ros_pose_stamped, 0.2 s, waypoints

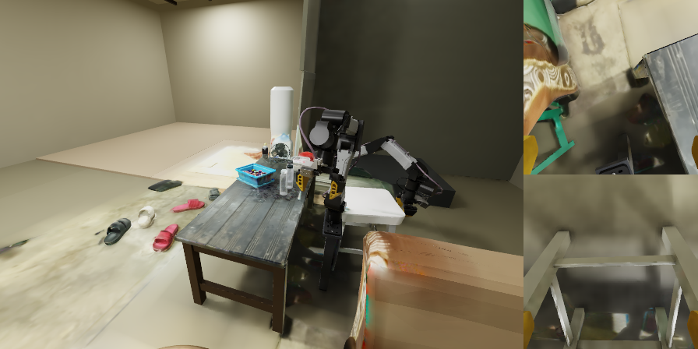R -373 -18 366, 4 -4 -100, -8 100 -4, 94. L 75 554 693, 10 38 -92, 93 -36 -5, 93. Camera 46 1212 1025, 29 -87 -39, -95 -32 0
right_pose: {position: {x: -0.3735, y: -0.0182, z: 0.3661}, orientation: {x: -0.041, y: 0.999, z: -0.021, w: 0.017}}
right_gripper: {position: 0.0940}
left_pose: {position: {x: 0.0749, y: 0.5542, z: 0.6929}, orientation: {x: -0.810, y: -0.551, z: -0.150, w: 0.132}}
left_gripper: {position: 0.0934}

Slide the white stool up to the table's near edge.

right_pose: {position: {x: -0.2970, y: 0.0071, z: 0.3736}, orientation: {x: -0.001, y: 0.997, z: -0.010, w: 0.070}}
left_pose: {position: {x: 0.1561, y: 0.5134, z: 0.7077}, orientation: {x: -0.891, y: -0.397, z: -0.200, w: 0.089}}
left_gripper: {position: 0.0940}
